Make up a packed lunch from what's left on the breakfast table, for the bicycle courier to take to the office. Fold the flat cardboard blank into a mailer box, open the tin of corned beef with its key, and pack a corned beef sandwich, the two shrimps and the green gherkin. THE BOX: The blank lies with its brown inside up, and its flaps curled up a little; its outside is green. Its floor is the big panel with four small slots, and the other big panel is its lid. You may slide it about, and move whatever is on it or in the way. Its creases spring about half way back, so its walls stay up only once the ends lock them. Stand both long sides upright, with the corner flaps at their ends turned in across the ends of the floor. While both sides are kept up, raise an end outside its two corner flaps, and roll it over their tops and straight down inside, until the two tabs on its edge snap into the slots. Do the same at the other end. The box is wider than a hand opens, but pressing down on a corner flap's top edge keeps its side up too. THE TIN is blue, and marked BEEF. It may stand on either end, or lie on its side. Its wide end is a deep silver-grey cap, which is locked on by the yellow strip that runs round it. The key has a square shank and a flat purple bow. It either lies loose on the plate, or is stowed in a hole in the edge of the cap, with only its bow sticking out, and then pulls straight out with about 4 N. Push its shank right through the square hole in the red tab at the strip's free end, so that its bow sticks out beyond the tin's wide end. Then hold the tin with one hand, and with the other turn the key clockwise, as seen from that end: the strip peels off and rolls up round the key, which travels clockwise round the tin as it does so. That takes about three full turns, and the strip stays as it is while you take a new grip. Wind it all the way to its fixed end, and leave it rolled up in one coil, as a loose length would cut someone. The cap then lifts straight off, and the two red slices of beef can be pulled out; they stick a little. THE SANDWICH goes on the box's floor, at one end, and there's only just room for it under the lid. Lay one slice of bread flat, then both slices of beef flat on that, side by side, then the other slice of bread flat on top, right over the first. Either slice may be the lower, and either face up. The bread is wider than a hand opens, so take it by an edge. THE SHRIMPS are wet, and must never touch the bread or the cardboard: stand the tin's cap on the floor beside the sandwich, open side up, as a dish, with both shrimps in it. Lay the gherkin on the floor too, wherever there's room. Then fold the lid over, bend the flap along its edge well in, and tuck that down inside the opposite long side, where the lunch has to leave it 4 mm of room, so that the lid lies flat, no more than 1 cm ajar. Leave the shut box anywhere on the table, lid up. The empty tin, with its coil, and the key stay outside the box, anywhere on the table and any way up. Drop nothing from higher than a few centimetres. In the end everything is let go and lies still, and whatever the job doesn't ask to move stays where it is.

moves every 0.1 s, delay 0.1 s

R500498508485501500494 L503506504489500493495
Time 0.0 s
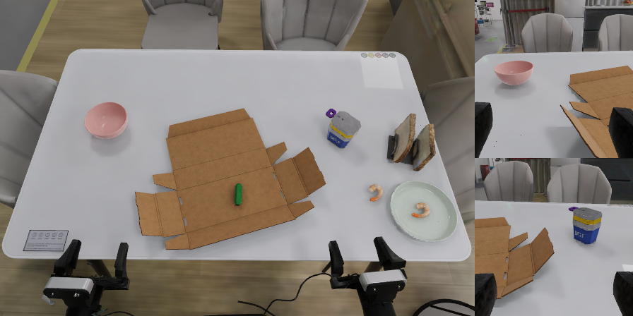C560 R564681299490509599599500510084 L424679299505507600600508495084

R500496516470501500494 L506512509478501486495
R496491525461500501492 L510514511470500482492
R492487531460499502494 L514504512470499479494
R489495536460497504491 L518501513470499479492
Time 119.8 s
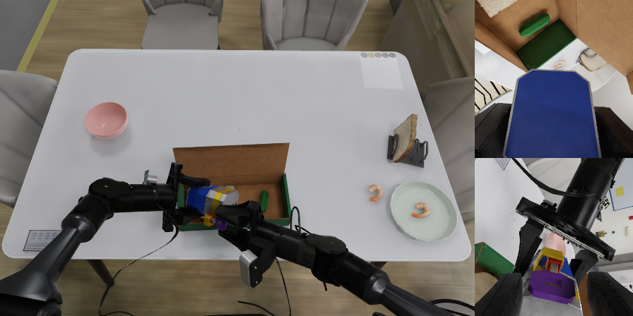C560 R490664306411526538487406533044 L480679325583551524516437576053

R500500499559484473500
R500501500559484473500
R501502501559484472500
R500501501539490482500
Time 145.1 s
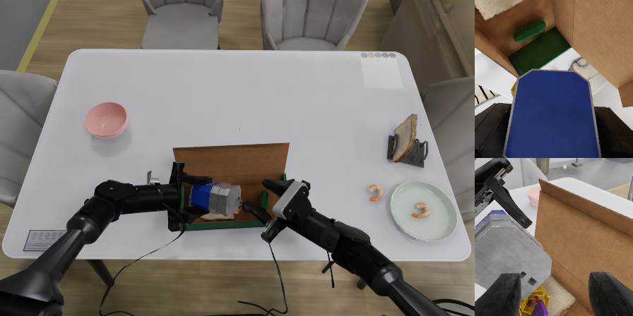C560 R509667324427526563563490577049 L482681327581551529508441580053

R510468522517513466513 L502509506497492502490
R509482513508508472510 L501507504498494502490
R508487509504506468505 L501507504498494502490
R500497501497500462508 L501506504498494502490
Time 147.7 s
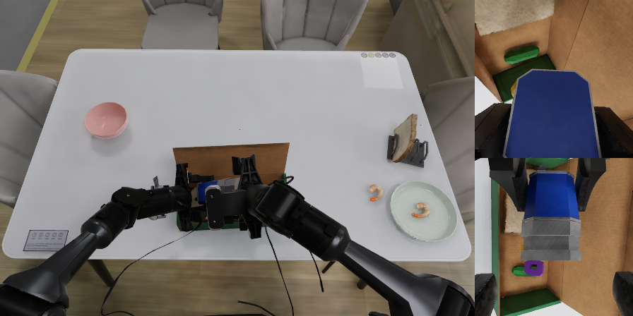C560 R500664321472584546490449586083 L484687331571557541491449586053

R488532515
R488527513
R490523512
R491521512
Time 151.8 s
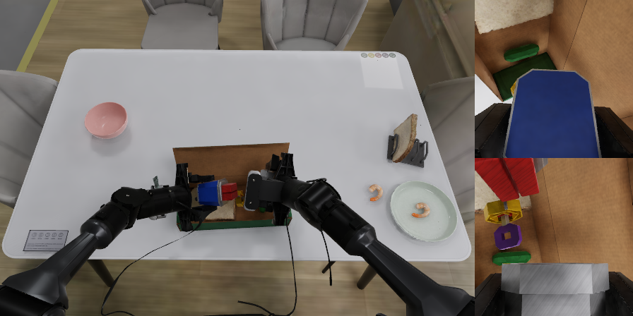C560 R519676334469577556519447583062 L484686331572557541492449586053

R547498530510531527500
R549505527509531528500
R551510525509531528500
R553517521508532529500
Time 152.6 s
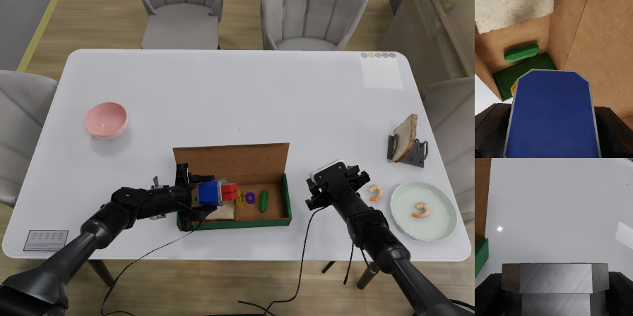C560 R557689344488556582591473531062 L484686331572557541492449586053

R553547494503530528500
R534529497503520520500
R515510503504510511500
R502496508505502505500
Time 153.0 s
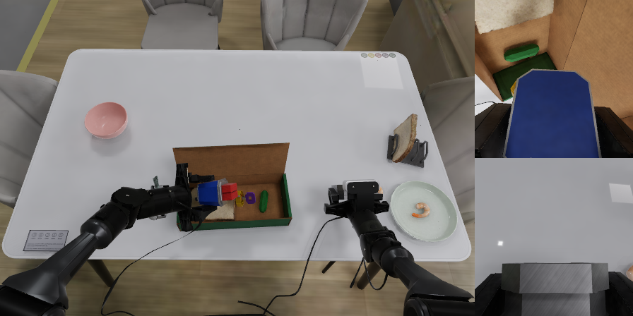C560 R572704340501557582600497501062 L484686331572557541492449586053

R499495509505500502500
R498496508505500502500
R498496508504500501500
R499496506503500501500
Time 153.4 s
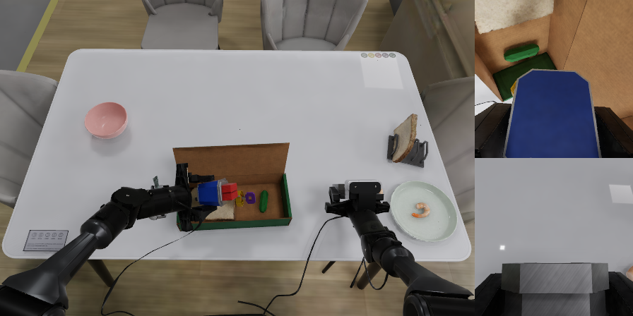C560 R572704341500555584600499500062 L484686331572557541492449586053

R499497504
R499497504
R500498503
hold
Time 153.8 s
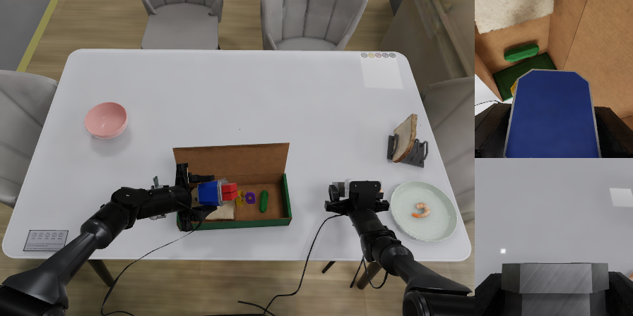C560 R572703342500553585600499500062 L484686331572557541492449586053

hold
hold
R500507500501500500509
R500515500
R500522499
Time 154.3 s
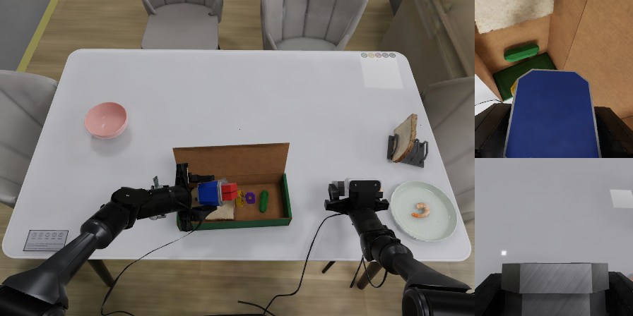C560 R572704343500552585600500500063 L484686331572557541492449586053

R500525497
R500521492
R499515488
R499511484
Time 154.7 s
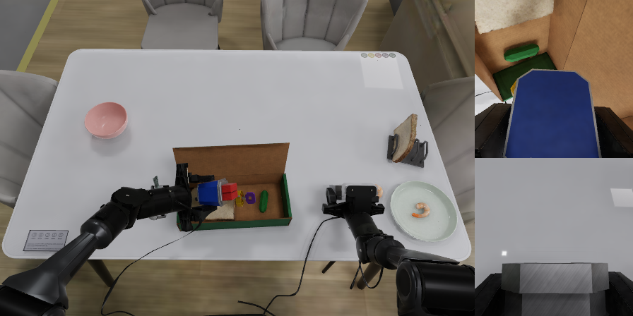C560 R572711342500552585600501500063 L484686331572557541492449586053

R499510483
R500511482
R500515480
R501518480496500499500
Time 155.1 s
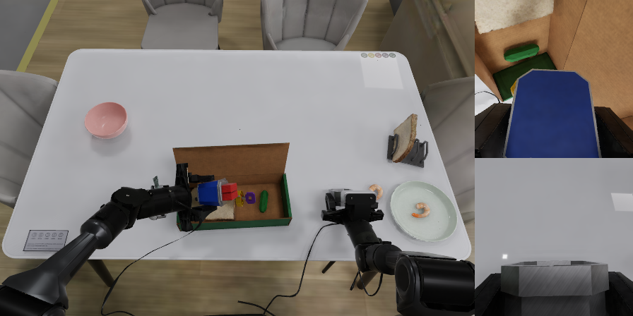C560 R572712339499549587600501501062 L484686331572557541492449586053

R502520481495500499500
R502522481494500499500
R502524481493500499500
R502526480491501499500
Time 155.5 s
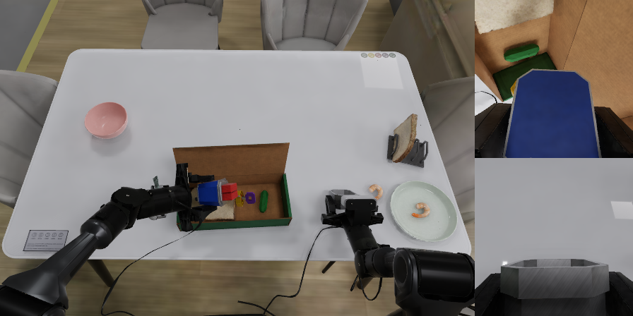C560 R572712338499545589600501501062 L484686331572557541492449586053

R502528479490501500500
R502531478489500500500
R502531479488500499500
R502529479488501499500
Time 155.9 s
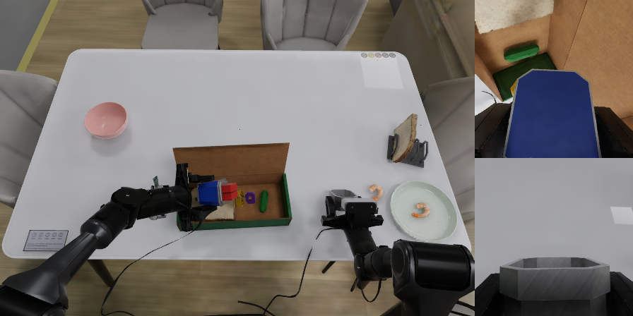C560 R572713337499543590600501501062 L484686331572557541492449586053

R500524482489500499522
R500518485491500500522
R499513488493499500511
R500511489494500499500
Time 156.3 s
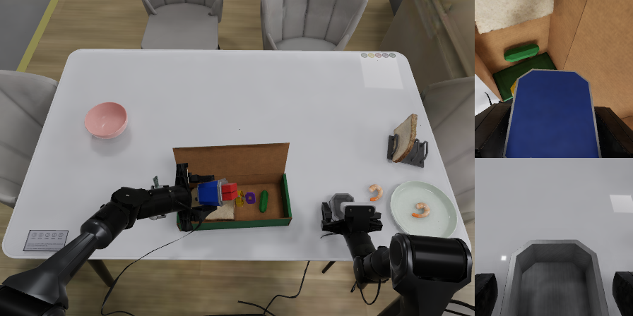C560 R572718334500548587600501500083 L484686331572557541492449586053

R500509492496500499500
R500505495
R499502498
hold
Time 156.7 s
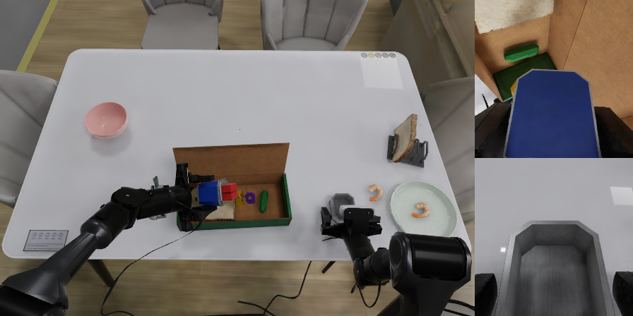C560 R572720332500552585600500500083 L484686331572557541492449586053

hold
hold
hold
hold
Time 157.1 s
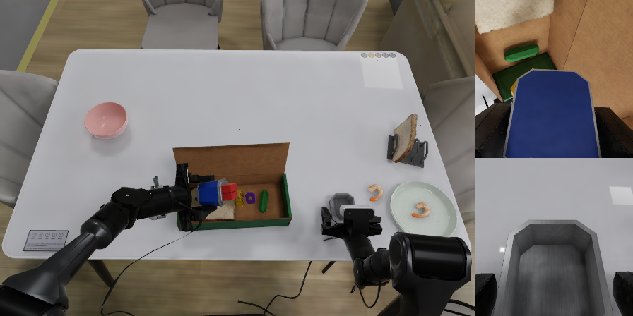C560 R572720332500552585600500500083 L484686331572557541492449586053

hold
R500484496 L500500500500500500504
R500467491
R499456488
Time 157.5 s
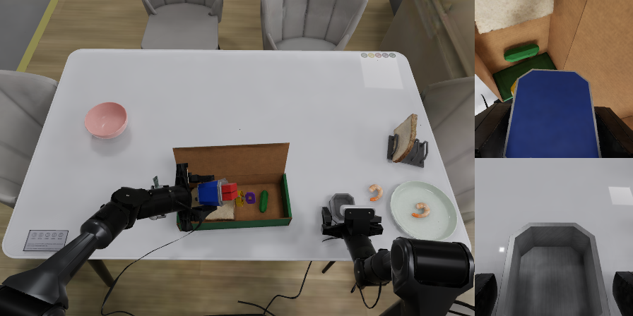C560 R572717331501552586600499500083 L484686331572557541492449586053

R499454487
R481467509485496500500 L501499498506507502500
R463477533473493500500 L502498496512513505500
R451482531472490501495 L503497494517519506500
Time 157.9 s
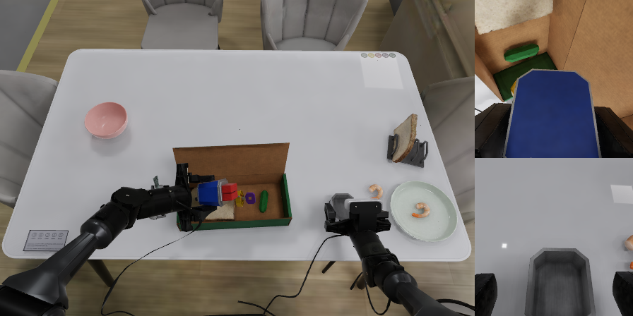C560 R569704331498558582600498503083 L484686331572556540495447584053

R456488514479491504495 L503498495512515504500
R445491501479486508500 L503498494513516504500
R431485492479480511500 L503497494514517503500
R419476487480475512500 L504497493518521504500
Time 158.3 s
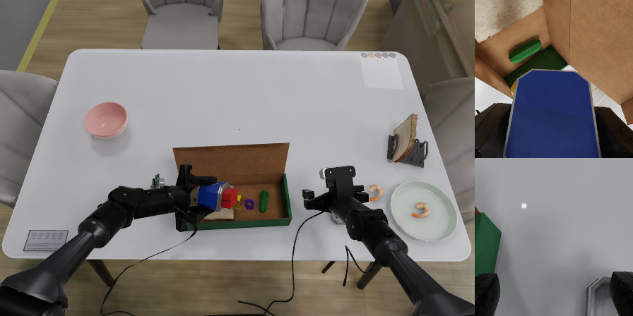C560 R552697338485575564599506516079 L484685329575555536511434575053

R418470477482472513500 L504496493519522504500
R420467470483471513500 L504495493520522503500
R424464461484470514495 L503494493520522502500
R427460455485469514495 L503494492520522502500
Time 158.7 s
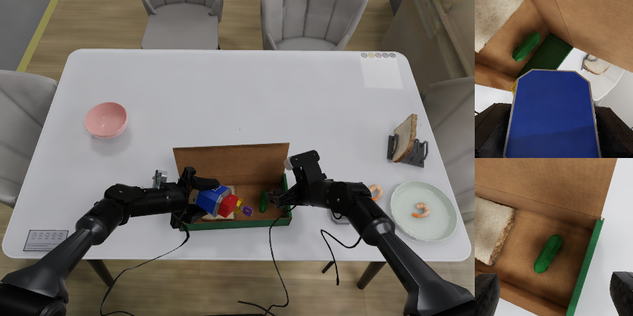C560 R526687333459581542588523542078 L484684328580552530530422555053

R433456448486467514500 L503494491521521501500
R436453443487465515500 L503494491521521501500
R458467456489475511500 L504496493514516500500
R478482470492486507500 L504497495506510499500
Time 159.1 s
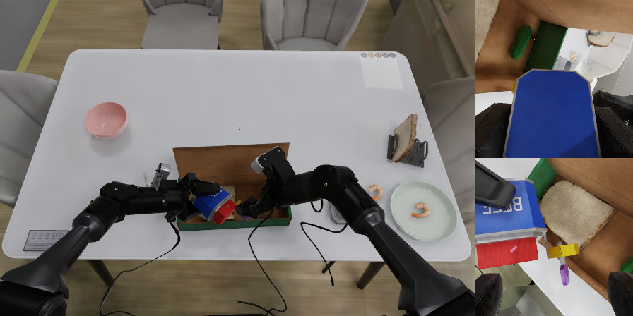C560 R506674321438577517565538565075 L484683326584549525542414528053

R491492482493494504500 L504498496501505498500
R494495487494496503500 L503498497500503498500
R495495487494496503500 L503498497499503498500
R495495487494496503500 L503498497499503498500
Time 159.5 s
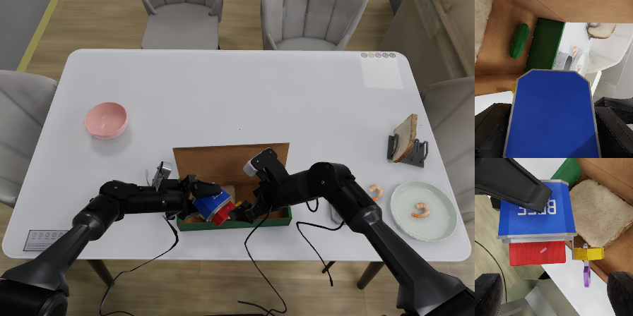C560 R503672318436576511560541568075 L484683326585548523543413523053

R496495489495497502500 L503498497499503498500
R498497493497498501500 L502499498
R499499496
hold
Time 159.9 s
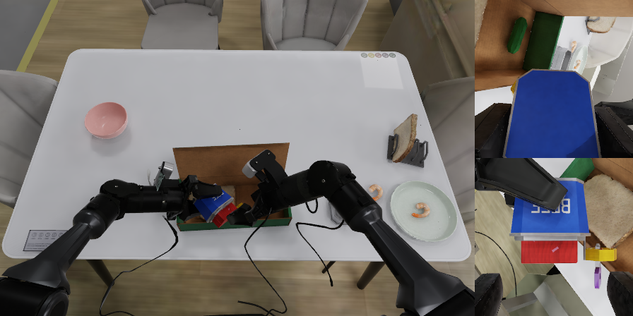C560 R502670315434575507558545568075 L485682325586547520543412523053

hold
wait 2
R491510500501502502500
R483520500503504504500
R481524501503504503500
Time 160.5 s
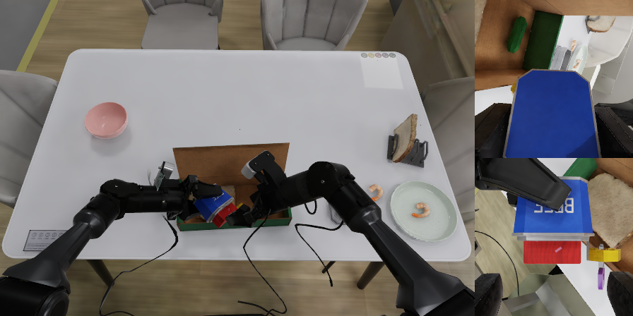C560 R501672314433574507557546568075 L485682325586547520543412523053

R484521504503503501500
R486517505
R487515505
R492510503
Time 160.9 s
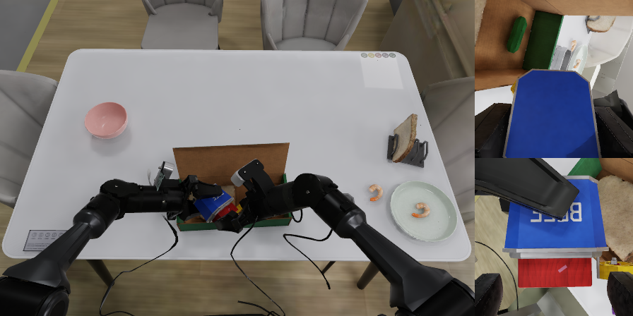C560 R495678314432573509558546567075 L485682325586547520543412523053

R496506503
R500502502502500500494
R501501502502500500494
R501501502502500500488
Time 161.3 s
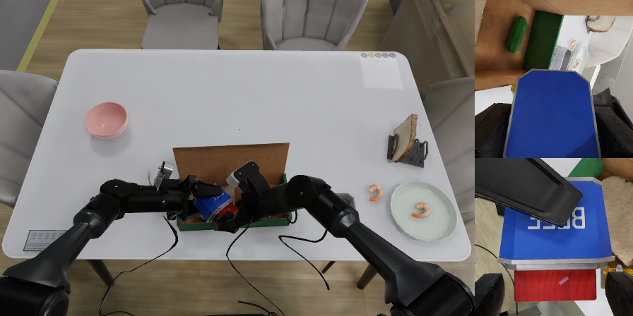C560 R493680315432573509558547567071 L485682325586547520543412523053

R501501502502500500488
R501501501501500500488
R501500501501500500488
R501500501501500500488
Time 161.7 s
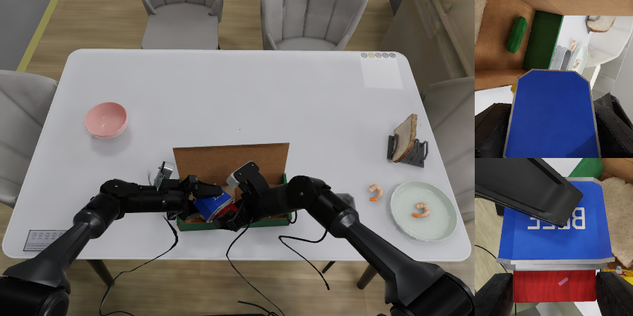C560 R493680315432572509558546567056 L485682325586547520543412523053

R501500500501500500494
R500500500501500500494
R504500497500500500494
R507501493500500500504
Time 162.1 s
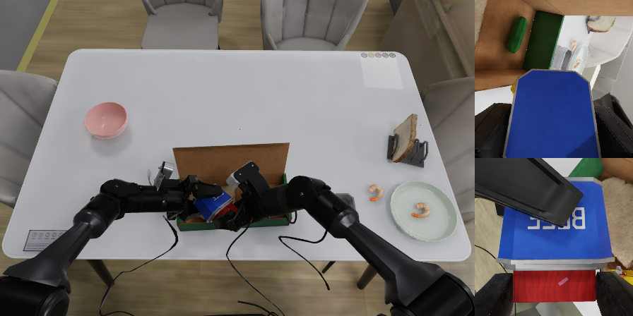C560 R493681315432572510558546567056 L485682325586547520543412523053

R512503488
R516505484
R519506481 L499500502
R518507481 L499500502
